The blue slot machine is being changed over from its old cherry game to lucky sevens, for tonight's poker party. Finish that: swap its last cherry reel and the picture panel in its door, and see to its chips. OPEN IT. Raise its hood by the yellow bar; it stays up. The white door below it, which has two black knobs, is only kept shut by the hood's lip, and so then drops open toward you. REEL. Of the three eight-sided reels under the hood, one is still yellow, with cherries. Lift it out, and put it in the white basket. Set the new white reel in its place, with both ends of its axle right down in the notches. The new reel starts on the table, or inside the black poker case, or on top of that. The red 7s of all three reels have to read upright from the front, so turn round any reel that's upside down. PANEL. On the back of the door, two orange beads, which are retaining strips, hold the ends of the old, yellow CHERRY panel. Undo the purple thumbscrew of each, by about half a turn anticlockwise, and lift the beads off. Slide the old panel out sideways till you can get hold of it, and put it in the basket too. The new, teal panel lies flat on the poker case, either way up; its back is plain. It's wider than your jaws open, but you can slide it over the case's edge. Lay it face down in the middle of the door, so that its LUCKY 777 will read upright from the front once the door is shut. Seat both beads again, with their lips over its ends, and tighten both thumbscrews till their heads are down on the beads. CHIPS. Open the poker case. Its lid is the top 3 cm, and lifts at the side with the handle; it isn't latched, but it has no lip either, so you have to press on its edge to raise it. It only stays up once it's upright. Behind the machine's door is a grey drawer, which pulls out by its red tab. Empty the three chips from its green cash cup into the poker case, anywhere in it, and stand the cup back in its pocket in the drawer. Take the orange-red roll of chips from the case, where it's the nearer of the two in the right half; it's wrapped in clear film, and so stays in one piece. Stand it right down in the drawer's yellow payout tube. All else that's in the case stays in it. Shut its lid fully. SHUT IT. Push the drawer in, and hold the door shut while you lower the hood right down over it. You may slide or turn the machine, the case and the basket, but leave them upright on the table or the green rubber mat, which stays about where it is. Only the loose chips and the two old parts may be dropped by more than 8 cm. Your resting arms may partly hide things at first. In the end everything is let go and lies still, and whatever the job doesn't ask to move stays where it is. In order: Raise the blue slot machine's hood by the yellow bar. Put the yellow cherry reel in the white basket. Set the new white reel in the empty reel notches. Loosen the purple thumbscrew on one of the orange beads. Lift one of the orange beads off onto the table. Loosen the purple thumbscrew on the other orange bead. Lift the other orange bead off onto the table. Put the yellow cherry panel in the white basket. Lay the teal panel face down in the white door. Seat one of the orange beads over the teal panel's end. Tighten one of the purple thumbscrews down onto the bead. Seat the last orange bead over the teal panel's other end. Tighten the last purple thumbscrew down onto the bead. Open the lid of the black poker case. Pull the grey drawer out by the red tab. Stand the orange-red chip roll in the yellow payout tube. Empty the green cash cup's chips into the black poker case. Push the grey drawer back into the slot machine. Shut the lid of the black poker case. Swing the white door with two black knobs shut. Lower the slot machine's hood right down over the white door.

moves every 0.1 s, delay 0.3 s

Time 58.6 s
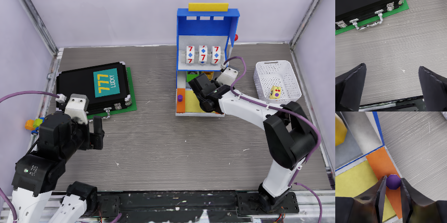C561 R547716388543559568585499448020 L437682337512557581599500486077

R491497506501479501490
R490496506501477501490
R489496505501475501490
R487496505501471501490
R485496504501468500490
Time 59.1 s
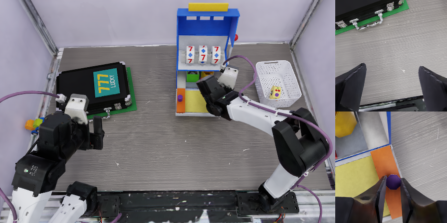C561 R547716388529560575593499464020 L437682337512557581599500486077

R484497503502463500490
R483497501502460500490
R482497499502457500490
R482498498502456500490
R482499496502455500490
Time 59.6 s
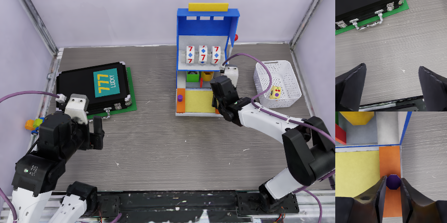C561 R546716388509561579599499489020 L437682337512557581599500486077

R482499494502455500490
R484500492502456500490
R485500491503456500490
R487501491503458500490
R489501490502460499490
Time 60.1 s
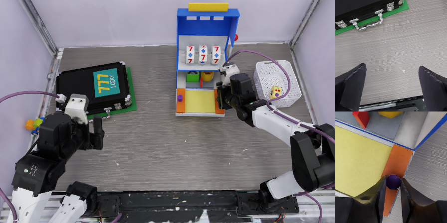C561 R545716387472561574594501534020 L437682337512557581599500486077

R490501491501463499490
R491501491500465499490
R492502492499469500490
R493502492499472500490
R494502492499475500490
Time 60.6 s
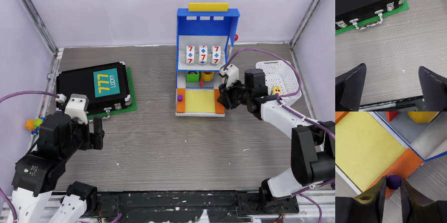C561 R544716386445559559573500569020 L437682337512557581599500486077

R495502493500477500490
R496501496500481500490
R497500500500484501490
R497500500500489501490
R497500500500492501490
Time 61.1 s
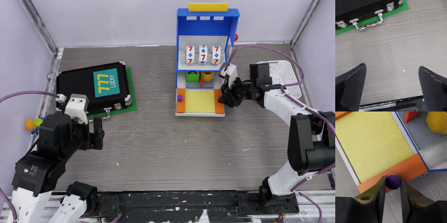C561 R544716385431560542552500586020 L437682337512557581599500486077

R497500500501494500490
R498500500500495500490
R498500500500496501490
R498500500500497501490
R498500500
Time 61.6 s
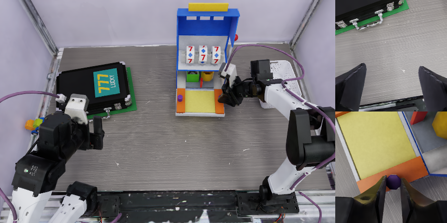C561 R544716385428560535544500590020 L437682337512557581599500486077

R498500500
R498500501
R498500501
R498500501
R498500501
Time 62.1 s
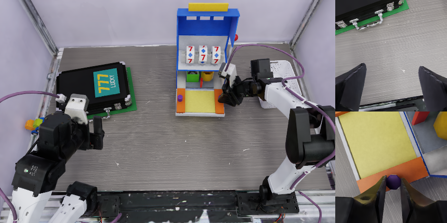C561 R544716385427560533542500591020 L437682337512557581599500486077

R498500501
R498500501500500500526
R499500501500500500527
R499499501501500500522
R500494502
